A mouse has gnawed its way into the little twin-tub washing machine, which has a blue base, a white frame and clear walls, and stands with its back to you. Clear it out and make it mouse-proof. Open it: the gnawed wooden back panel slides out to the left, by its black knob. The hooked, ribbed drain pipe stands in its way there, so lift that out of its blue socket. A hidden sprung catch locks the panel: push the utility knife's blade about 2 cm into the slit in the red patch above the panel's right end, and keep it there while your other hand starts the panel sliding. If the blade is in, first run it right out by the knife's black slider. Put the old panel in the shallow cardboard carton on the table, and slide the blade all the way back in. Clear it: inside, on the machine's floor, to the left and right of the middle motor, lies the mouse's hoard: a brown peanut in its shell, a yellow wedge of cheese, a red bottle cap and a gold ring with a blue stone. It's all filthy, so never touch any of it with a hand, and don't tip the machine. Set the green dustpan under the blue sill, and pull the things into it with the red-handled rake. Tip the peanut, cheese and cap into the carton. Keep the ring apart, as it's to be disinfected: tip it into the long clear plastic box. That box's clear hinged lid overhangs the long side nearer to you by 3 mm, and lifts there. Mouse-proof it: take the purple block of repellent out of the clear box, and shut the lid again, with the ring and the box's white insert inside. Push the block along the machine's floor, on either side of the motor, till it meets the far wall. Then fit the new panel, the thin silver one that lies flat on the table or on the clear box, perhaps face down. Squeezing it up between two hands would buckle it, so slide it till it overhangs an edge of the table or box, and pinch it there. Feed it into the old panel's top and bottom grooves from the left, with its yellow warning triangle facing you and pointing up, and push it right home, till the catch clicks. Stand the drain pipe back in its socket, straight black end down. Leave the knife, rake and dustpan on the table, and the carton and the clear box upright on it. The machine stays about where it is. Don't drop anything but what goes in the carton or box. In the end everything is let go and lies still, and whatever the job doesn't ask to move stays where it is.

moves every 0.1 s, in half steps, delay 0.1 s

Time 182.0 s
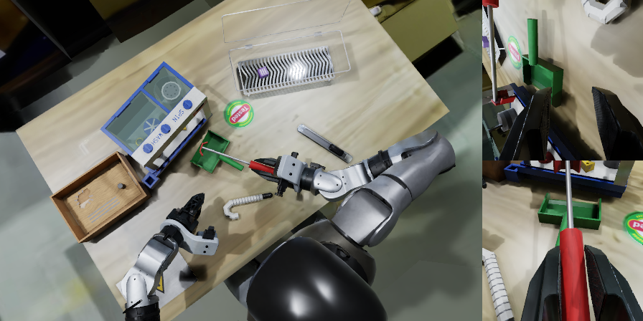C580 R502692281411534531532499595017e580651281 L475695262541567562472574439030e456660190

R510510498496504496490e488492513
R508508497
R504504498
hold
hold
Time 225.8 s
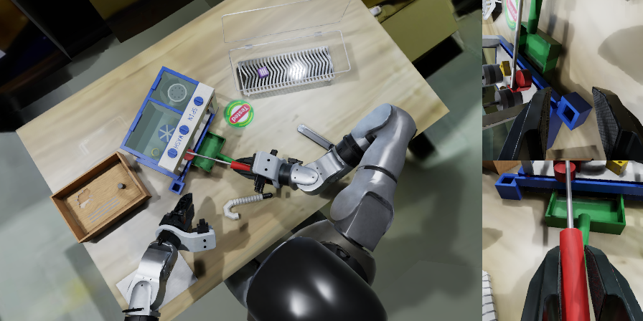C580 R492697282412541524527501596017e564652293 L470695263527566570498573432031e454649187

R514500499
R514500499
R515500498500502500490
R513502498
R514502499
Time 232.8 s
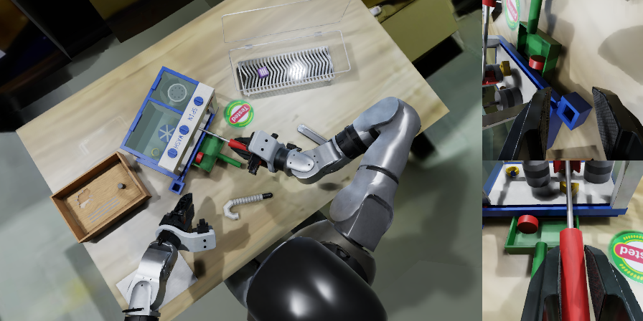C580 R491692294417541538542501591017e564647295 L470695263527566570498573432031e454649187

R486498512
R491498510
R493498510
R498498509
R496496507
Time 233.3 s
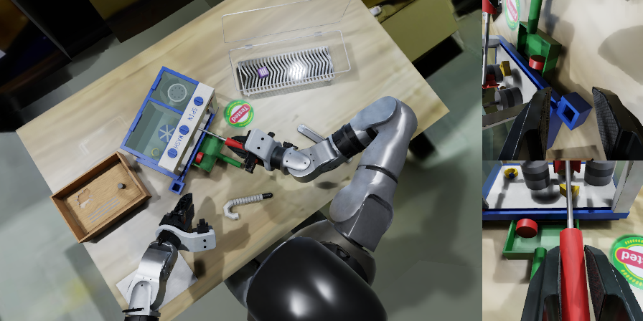C580 R489692295417542538542501591017e563648295 L470695263527566570498573432031e454649187

R497496506
R497496506
R497496506
R497496506
R497496506
R497496506
R499498504
hold
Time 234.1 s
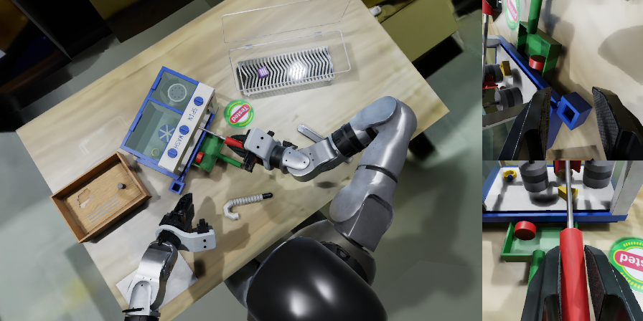C580 R489691295417541538542501591017e563648295 L470695263527566570498573432031e454649187

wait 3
R500510500
R500522497
R500530497
R501530496
R503520497
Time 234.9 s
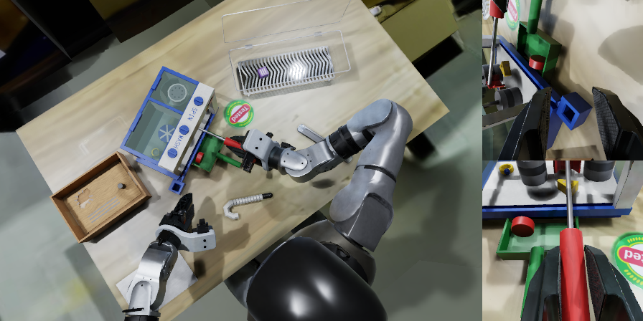C580 R489695295417541539543501590017e562651295 L470695263527566570498573432031e454649187

R504510498
R512504492
R524504486
R529504480499498499490
R527502476
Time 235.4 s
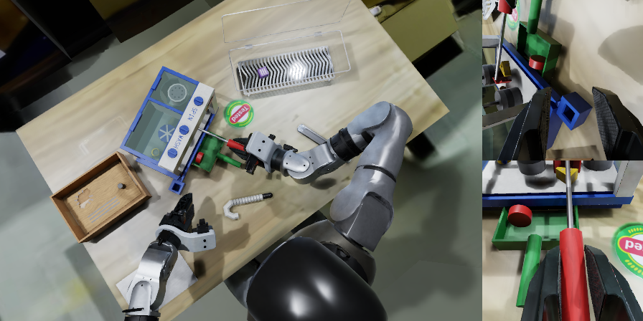C580 R491697295418541539543501590017e563652294 L470695263527566570498573432031e454649187

R526502472499494499490
R527502471499492499490
R527502471499492499490
R527502471499492499490
R527502471499492499490
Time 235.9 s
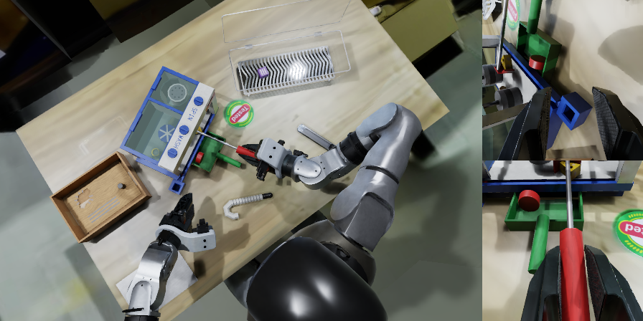C580 R496697291416541536540501592017e566651293 L470695263527566570498573432031e454649187

R528504469499492499490
R528504469499492499490
R528502469499492499490
R527486473
R526472478499498499490
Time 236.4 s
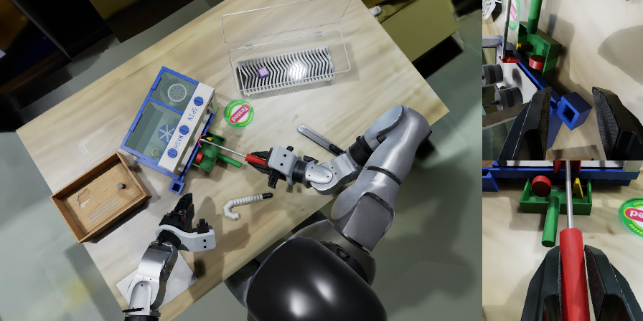C580 R501697286415542533536501593017e569649292 L470695263527566570498573432031e454649187

R520470499499508499490
R515476514496514499490
R510490512496512499490
R507496507496508499490
R490500505
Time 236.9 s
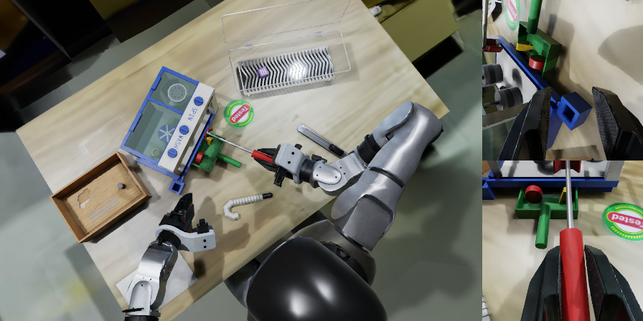C580 R504692288417542537541500591017e570644292 L470695263527566570498573432031e454649187

R476500508
R469502513
R469504510
R469506513
R468506514499500499490
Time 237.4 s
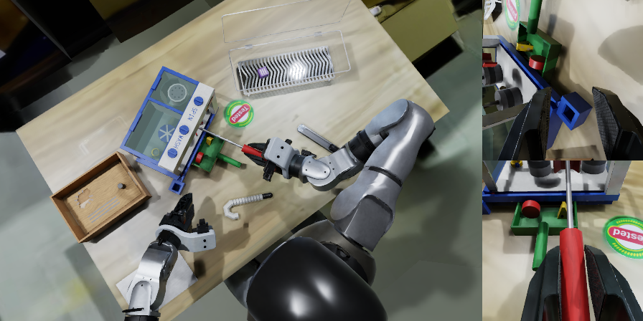C580 R498691291417541538542501591017e568645293 L470695263527566570498573432031e454649187

R468506517
R468506517
R468504517
R468504520
R468504520
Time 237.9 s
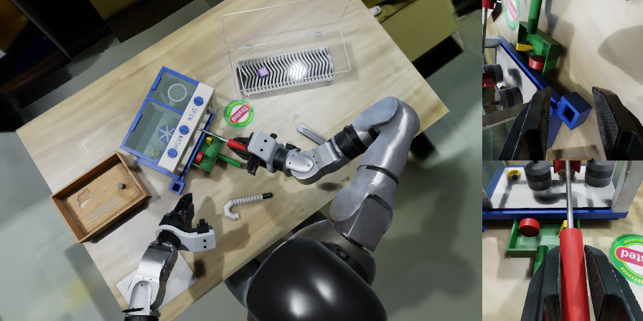C580 R490691294417540538542501591017e563648295 L470695263527566570498573432031e454649187

R468504520
R478502512
R481502512
R481502512
R478500512
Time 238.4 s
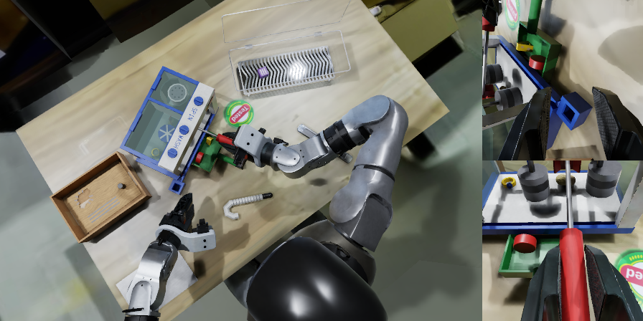C580 R484691297417541538542501591017e559649296 L470695263527566570498573432031e454649187

R486500509
R490500507
R489498506
R486498506
R485498508
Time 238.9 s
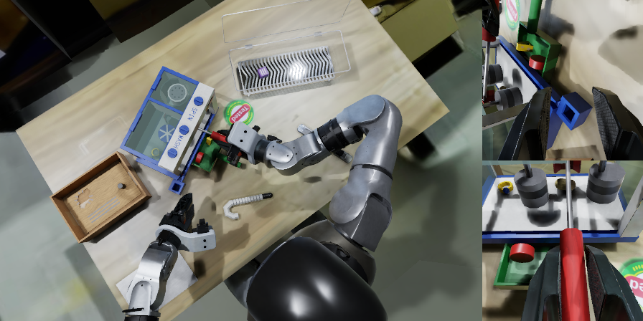C580 R481692299417542538542501591017e557650297 L470695263527566570498573432031e454649187

R486498509
R488498508
R492498506
R494496503
R497494503
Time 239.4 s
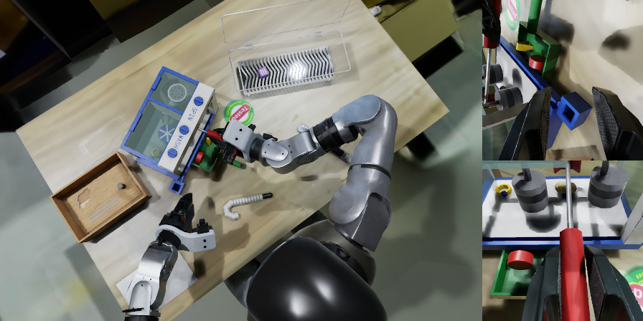C580 R479692300418542538542501591017e556651297 L470695263527566570498573432031e454649187

R496494502
R496496502
R496496502
R497494503
R497494503
R497494503
R497494503
R497496503
R497494503
R497494503
R497494503
R497494503
R497496503
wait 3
R500506500495502490490
R499512499492502479490
R500512497492502482490
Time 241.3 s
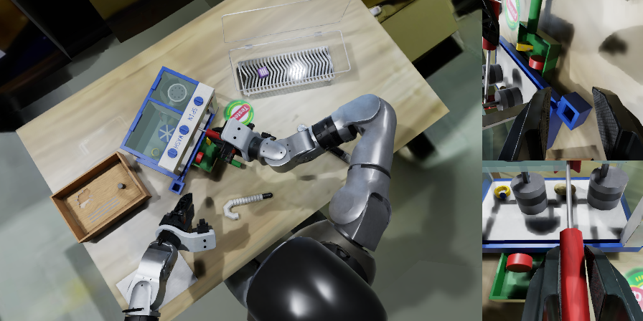C580 R478692300419544537542501591017e555651298 L470695263527566570498573432031e454649187

R504510496495500490490
R517508491
R526506486
R533506482500500503490
R533504479
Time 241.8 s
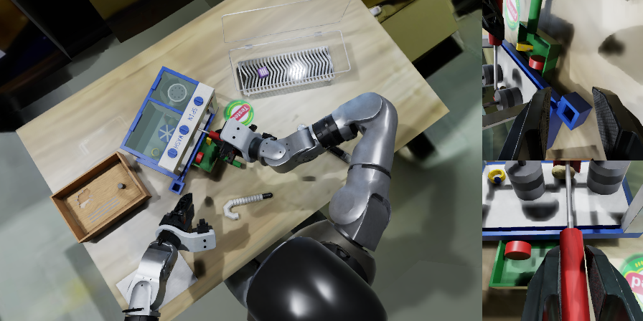C580 R481694299422551537543501590017e556649298 L470695263527566570498573432031e454649187

R532504477
R534506477502498504490
R534506477
R534506477
R533506476501496501490
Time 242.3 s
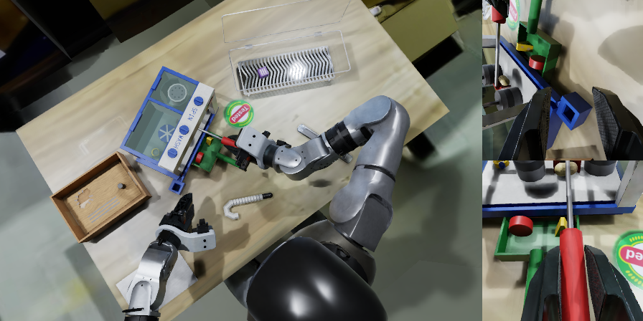C580 R488695296421548538544501590017e561649296 L470695263527566570498573432031e454649187

R533508473
R530508470500494503490
R527506468500492503490
R527506468500490500490
R526506466500490500490
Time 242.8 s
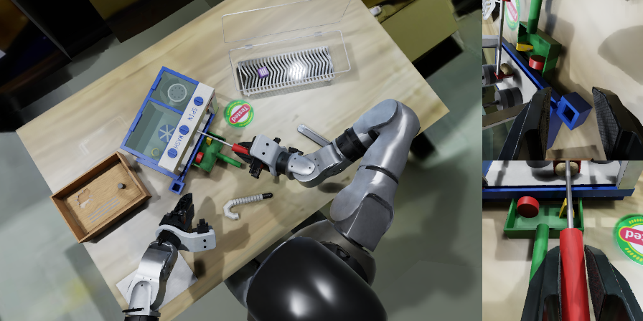C580 R494696292419546536541501591017e564649294 L470695263527566570498573432031e454649187

R527506465499490501490
R525506464499490501490
R527506465497490500490
R526506466497490500490
R524500468499492501490
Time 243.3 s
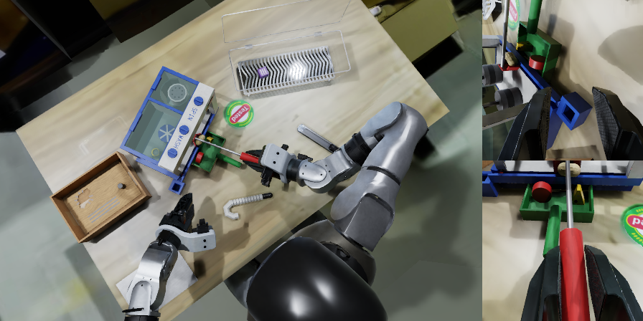C580 R498696287416544532536501593017e567648293 L470695263527566570498573432031e454649187

R523492469500492503490
R519478477
R515466484500498503490
R511476485
R508492486
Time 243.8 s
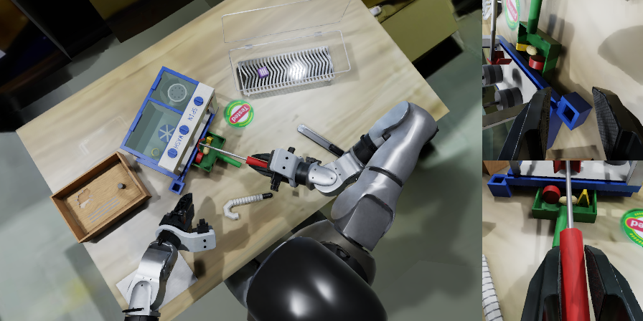C580 R501692284414541530533499594017e569645292 L470695263527566570498573432031e454649187

R507502487
R508504488
R508504488
R508506488
R508506488
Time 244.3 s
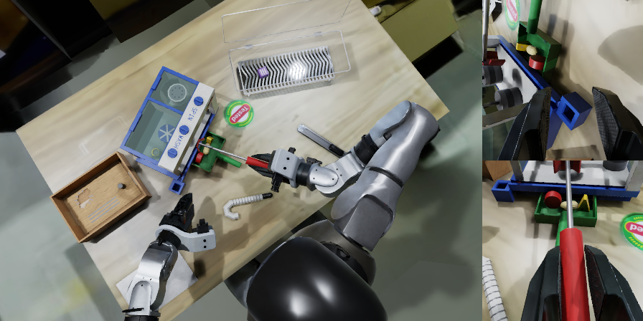C580 R501691284414540531533499594017e570645292 L470695263527566570498573432031e454649187

R508506488
R508506488
R508506488
R508506488
R507504493
R504502496
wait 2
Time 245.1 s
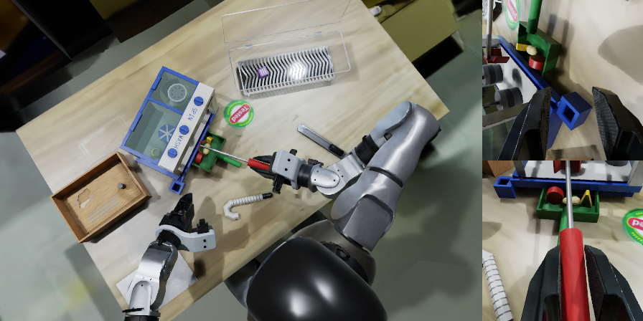C580 R502691282414541530533500594017e570644292 L470695263527566570498573432031e454649188

hold
R514496505499504501490 L522498520500508506500
R529490513499510501490 L543494542500516511500
R527488514500510500490 L541494541500516511500
R524488530506508508490 L537496540499514513500
R523490540510504512490 L537496540499514516500
R526494548513502512490 L541494541501516514500
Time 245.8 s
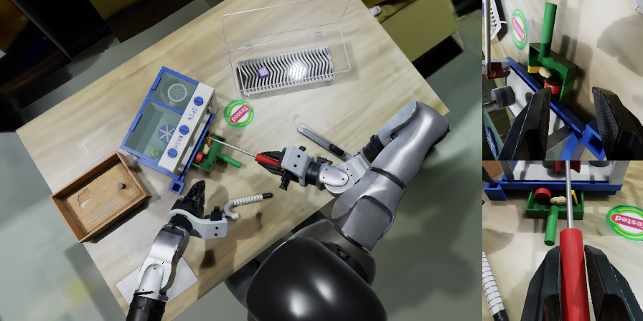C580 R507689286415539535538500592017e572641291 L478694271530567568486573433031e453652195

R518496533510502509490 L522498523499508510500
R515498528509502508490 L518498519500506508500
R514498526507500507490 L515498519500506508500
R512498528507500507490 L518496522500508508500
R511500524507500507490 L515498519499508507500
